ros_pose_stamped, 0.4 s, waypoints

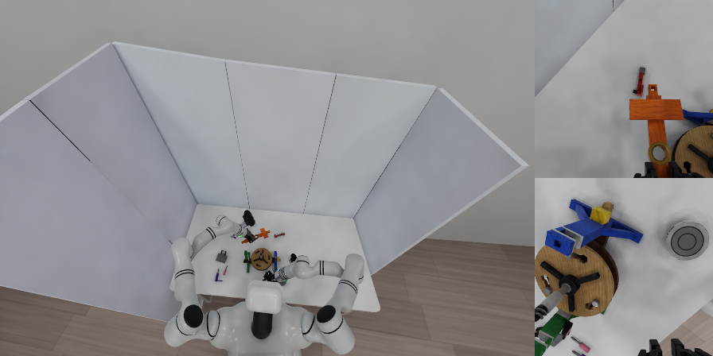R 212 -5 124, -2 52 -86, -86 -45 -25, 19. L 447 77 161, 17 -33 -93, -89 -46 0, 20. Camera -51 -41 1334, 63 2 -77, 2 -100 -2
right_pose: {position: {x: 0.2116, y: -0.0047, z: 0.1239}, orientation: {x: -0.839, y: 0.474, z: 0.139, w: 0.229}}
right_gripper: {position: 0.0186}
left_pose: {position: {x: 0.4470, y: 0.0771, z: 0.1608}, orientation: {x: 0.839, y: -0.510, z: 0.163, w: 0.100}}
left_gripper: {position: 0.0198}

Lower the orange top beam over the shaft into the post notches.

right_pose: {position: {x: 0.2116, y: -0.0049, z: 0.1239}, orientation: {x: -0.839, y: 0.475, z: 0.139, w: 0.229}}
right_gripper: {position: 0.0189}
left_pose: {position: {x: 0.3851, y: 0.0534, z: 0.1920}, orientation: {x: 0.689, y: -0.692, z: 0.146, w: 0.159}}
left_gripper: {position: 0.0000}
